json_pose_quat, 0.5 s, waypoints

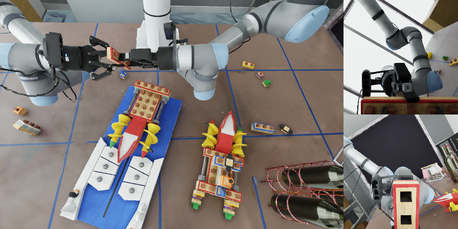R 410 -120 306, -6 99 -12, 87 -1 -50, 32. L 413 -107 307, -7 -99 -12, -49 14 -86, 78. Camera 795 8 705, -42 7 -91, 6 100 5
{"right": {"position": [0.410, -0.120, 0.306], "rotation": [0.585, -0.636, -0.394, -0.313], "gripper": 0.032}, "left": {"position": [0.413, -0.107, 0.307], "rotation": [0.195, 0.168, -0.728, 0.635], "gripper": 0.078}}

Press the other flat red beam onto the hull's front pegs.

{"right": {"position": [0.414, -0.173, 0.309], "rotation": [0.549, -0.679, -0.368, -0.320], "gripper": 0.049}, "left": {"rotation": [0.196, 0.167, -0.728, 0.636], "gripper": 0.038}}
